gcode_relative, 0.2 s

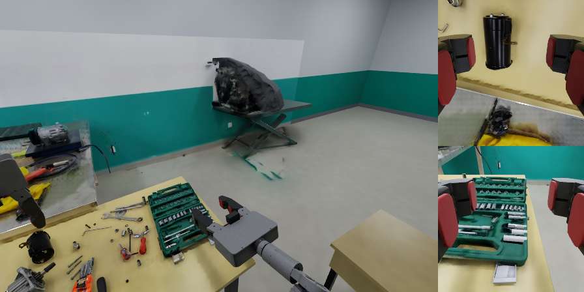R 712 41 143, 80 53 -28, 55 -84 0, 106. L 583 704 156, 6 8 -99, -74 67 1, 106. Base. Head 0 26. Camera 127 1 712, 90 0 -44, -1 -100 -1

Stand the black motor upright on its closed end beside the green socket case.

M100 (base) 7.4 -0.1 -0.5
